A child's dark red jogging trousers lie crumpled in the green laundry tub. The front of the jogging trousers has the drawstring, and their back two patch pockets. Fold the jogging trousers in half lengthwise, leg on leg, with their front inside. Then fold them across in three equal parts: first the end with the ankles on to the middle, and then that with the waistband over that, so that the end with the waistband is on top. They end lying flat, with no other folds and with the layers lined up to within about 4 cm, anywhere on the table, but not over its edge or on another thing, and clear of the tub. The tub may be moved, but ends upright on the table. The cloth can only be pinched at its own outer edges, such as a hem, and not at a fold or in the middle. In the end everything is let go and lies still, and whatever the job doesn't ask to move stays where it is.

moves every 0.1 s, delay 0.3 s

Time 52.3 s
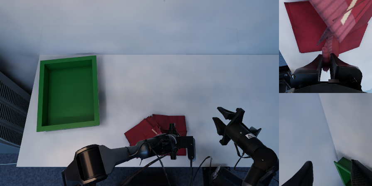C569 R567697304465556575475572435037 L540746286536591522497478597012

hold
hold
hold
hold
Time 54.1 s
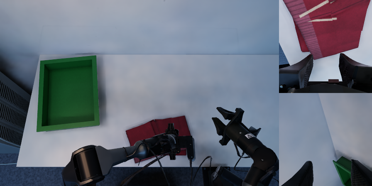C569 R565697303463556574478572434037 L537742285535591521496479598050

R473517472505451464500 L443488507496501514500
R479516473508449464500 L441493503495502515500
R482515473510448464500 L441496500494502514500
R486512475513448465500 L442503496493502513500
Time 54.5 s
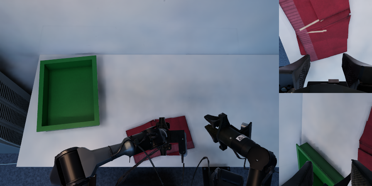C569 R557703295454567559526573437037 L525732289528594521497479598055

R489510477515448466500 L443509494492502513500
R491507481518448468500 L444515490492502512500
R492505484520447470500 L446518488491503512500
R493502488521449473500 L449518486491503510500
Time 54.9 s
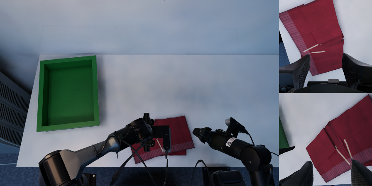C569 R552708284453579539579558480037 L507729290516597516499484599055

R493500491522451475500 L452517484491503510500
R494499495518462481500 L462513485492502508500
R496498498514473486500 L472511487493502506500
R498497502508486492500 L483507490495501504500
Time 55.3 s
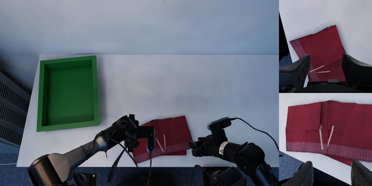C569 R550711278457585530586528542037 L491733288507599509502491600055

R500497503504494496500 L490505492496501503500
R500498504502498498500 L493503493497501503500
R501498503 L494503494497501503500
R501498503 L494503494497501502500
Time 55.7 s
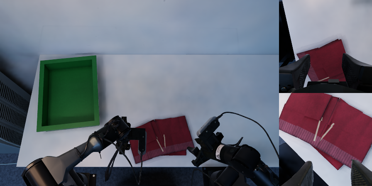C569 R549711277460587529572510569037 L483735286503600504503495600055

R501498503 L495503494497501502500
R501499503 L496503495498501502500
R501500502 L497502497
L498502498
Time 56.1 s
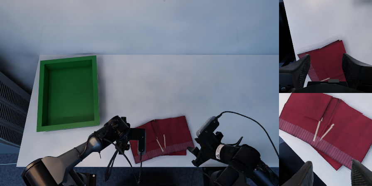C569 R549710277460587529571509570037 L483735286502600503503497600055

hold
hold
hold
hold
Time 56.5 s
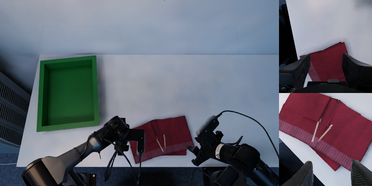C569 R549710278461587530571508570037 L482736285501600502504498600055

R500509503500495496510 L505503498500498500490
R500517506501490491510 L509506495500496500490
R501538510502477483500 L518513488500491500495
R502555512501468476500 L526520482500487500500
R508569512500457472500 L532526476500483500500
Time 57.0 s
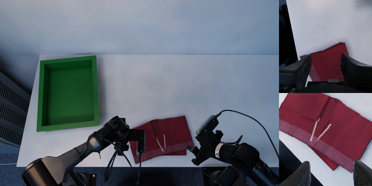C569 R550711278463588529569506572044 L482736284501600502503498600049

R512574509498451472500 L535528472500482500500
R518574502495449475500 L533530470501482499500
R521572497492450478500 L530531469501482499500
R518565495492461485500 L522535476501486499500
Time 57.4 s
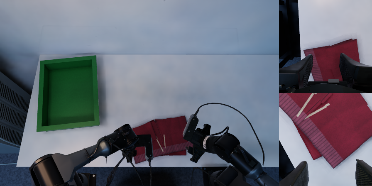C569 R552728283480596518538491592046 L489742277500600500490500599046

R514558495494471491500 L517537482501489499500
R508547496497484496500 L511536491501494499500
R504539498499492499500 L507534496501497499500
R501526499 L505525500
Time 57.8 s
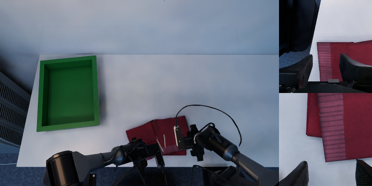C569 R558751283499600502485498599046 L498753268499600500473500596046

R500517499 L504518500
R501509498501500500460 L504510500501500499460
R502506496500500499460 L502507500501500500460
R504505493498500499470 L501505499501500500469
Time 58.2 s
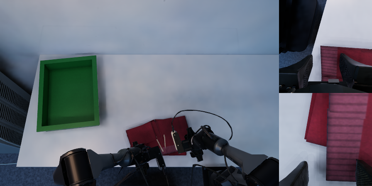C569 R559763284501600500475500597046 L500762266499600500469499595046

R504505492498500499489 L502503500501500500488
R503504493498500499490 L502503499501500500489
R503504493498501499490 L502502499501501500489
R502496497500501500490 L501495502
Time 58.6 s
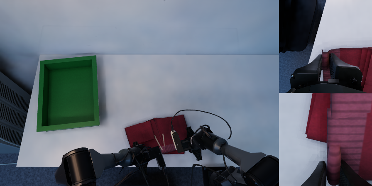C569 R558764285500600502475498597012 L500764266499600501468499595012

R501489500 L499488505
R499473507503501501490 L497472511
R496459514506500502490 L497458517
R495459516507500502490 L497459517
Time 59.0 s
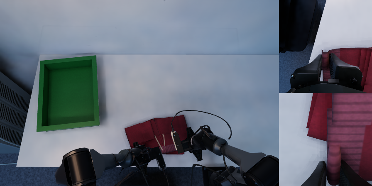C569 R559764284500600502475499597012 L500764266499600501469498595012

R496466514506500502490 L497466513
R498479509504501501490 L498479508
R498487506 L499488505
R499492505 L500492504
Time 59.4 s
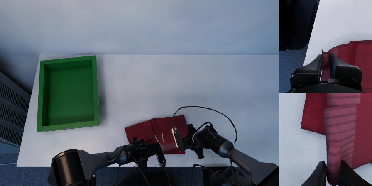C569 R558754287499600506475494597012 L499754270499600501469498595012

R498493505 L501493503
R498493505 L501493503
R498493505 L501494503
R499494503 L501495503
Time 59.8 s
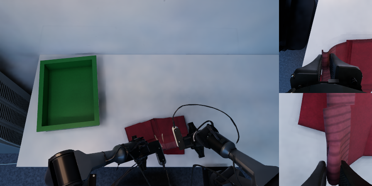C569 R558752288499600507475493597012 L498751271499600501469498595012

R499496502 L501497502
hold
hold
hold
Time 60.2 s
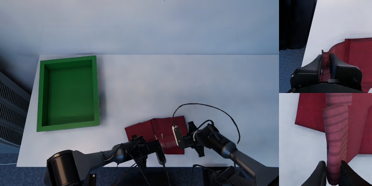C569 R557750289498600508475491597012 L499750271500600502469498595012

hold
hold
hold
hold
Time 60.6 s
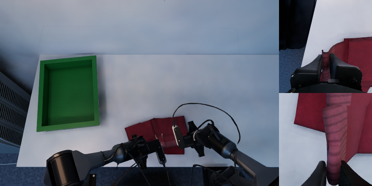C569 R557750289498600509476491597012 L499749271500600502469498595012

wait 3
R501495504500502500490 L499494507500502499490
R501489507500504500490 L499488515501505499490
R503476515501508500490 L498474531502511499490
R504465522501511500490 L498463544504516500490
R504455529506511500490 L497453554508518498490
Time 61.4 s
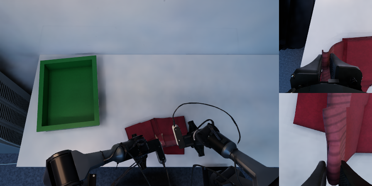C569 R557749290498600509476491597012 L499748273500600502470498596012

R504451533510510499490 L497448558512518497490
R504448536514509499490 L498446559516516496490
R504446539516508499490 L499445560518514495490
R504444540518508500490 L499444560520512496490
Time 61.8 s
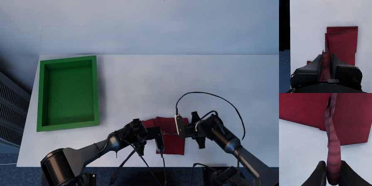C569 R557737298499599514487486598012 L498736288503600507485493599012

R504444541519508500490 L499443560521511497490
R503444541519509500490 L498443559522510499490
R503443541519509501490 L498443559522509500490
R502444542519509501490 L499445560522507502490
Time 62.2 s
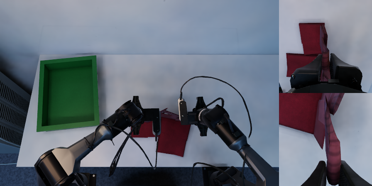C569 R558718310501595532495468595012 L497717308511596527500473596012

R501446543519509501490 L499447561521506504490
R501446546519508502490 L500448561522505502490
R500445549520506502490 L500447560524504500490
R499444553521502502490 L501446560526504496490
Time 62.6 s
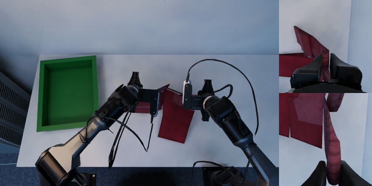C569 R559698324504585553505447585012 L497697328516586549509449586012

R499443559522500501490 L503443561528504493490
R499441562522498500490 L504442562530503491490
R498440564523497498490 L505441562531503491490
R499440563523497496490 L505440561532503492490
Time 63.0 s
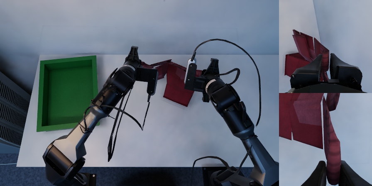C569 R559679339505572570512430571012 L495679348519569570512428568012

R499440563524498495490 L505439560533502492490
R499442560523499495490 L504441557533501494490
R499443557522500495490 L504443554532501495490
R499456545518500495490 L504455541525501496490
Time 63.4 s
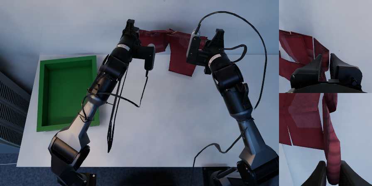C569 R558659359505553585511415552012 L495660369525540588506409540012

R499468533513500495490 L504467530519501497490
R500484518507500497490 L504482516511501498490
R501494509503500498490 L504491507505501498490
R500500504 L503502507
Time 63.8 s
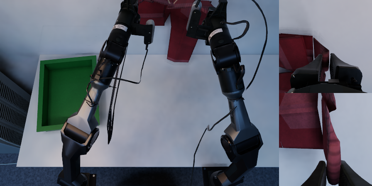C569 R557642377506532595507405531012 L494644386526509596503400509012

R499500504 L503508507
R499501504 L503511508
R499501504 L503511508
R499500503 L502510507
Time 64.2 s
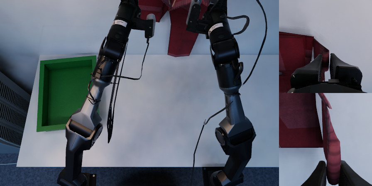C569 R557639379507528596506404528012 L495638387527501596501400501012

R500500503 L500508507
L499506506
R499498500 L498505506
R499498500 L498506506
